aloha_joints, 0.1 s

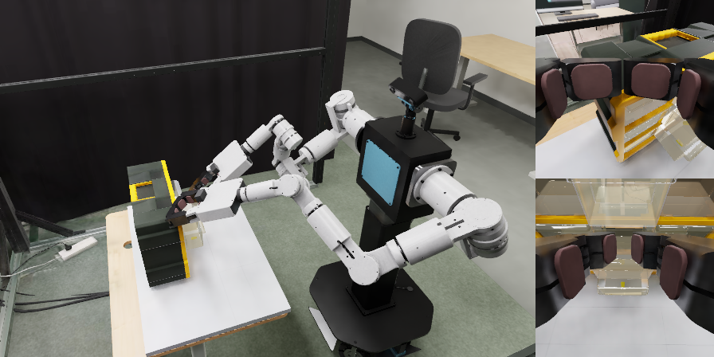R joints 157 -99 51 91 3 -109 -140, 754 -242 229, 79 0 -62, -2 -100 -2, 30. L joints -149 -102 145 -77 -6 60 -39, 861 -78 323, 80 -47 -37, -52 -86 -2, 0. Torso joints 48. Base. Camera 892 1024 1174, -28 -78 -56, -94 34 0
[-2.604, -1.777, 2.529, -1.336, -0.111, 1.045, -0.673, 0.00, 2.740, -1.727, 0.887, 1.594, 0.052, -1.897, -2.438, 0.30, 0.048, 0.000, 0.000, 0.000]

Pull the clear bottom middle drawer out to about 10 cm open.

[-2.604, -1.777, 2.529, -1.336, -0.111, 1.045, -0.673, 0.00, 2.740, -1.729, 0.887, 1.598, 0.052, -1.901, -2.437, 0.39, 0.048, 0.000, 0.000, -0.001]
